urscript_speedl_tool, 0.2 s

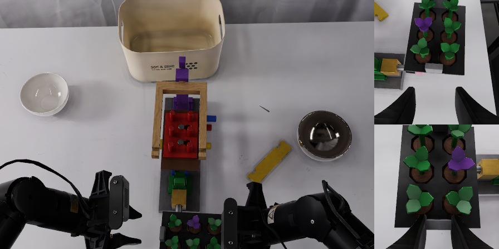R 76 807 183, -52 85 4, 6 -1 100, 24. L -94 762 187, 63 78 2, 2 1 -100, 38. Camera 968, 0 89 45, 100 0 0

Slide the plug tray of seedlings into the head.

speedl(in_tool([0.020, -0.001, 0.011, 0.06, -0.02, -0.10]), a=5) # right
rq_move(255) # right
speedl(in_tool([-0.001, -0.002, 0.000, 0.00, 0.00, 0.00]), a=5) # left
rq_move(157) # left
